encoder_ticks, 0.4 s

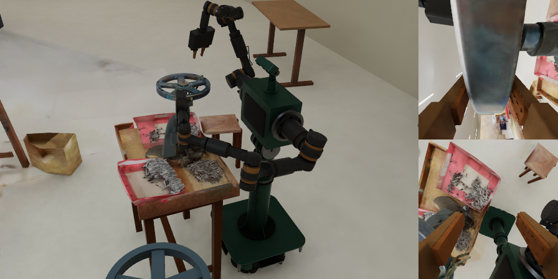R joints 71 78 141 68 141 -110 -76, 277 -332 497, 11 -24 -97, -92 -39 -1, 46. L joints -17 75 12 -65 -16 -53 0, 477 -21 428, -20 -98 -1, 3 1 -100, 28. Camera 872 1473 1243, -28 -78 -56, -94 34 0
2856,2941,3655,2826,3657,794,1180,46,1855,2898,2182,1305,1862,1441,2052,28

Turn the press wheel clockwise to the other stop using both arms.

2856,2941,3655,2826,3657,794,1180,46,1860,2916,2184,1343,1858,1408,2059,25
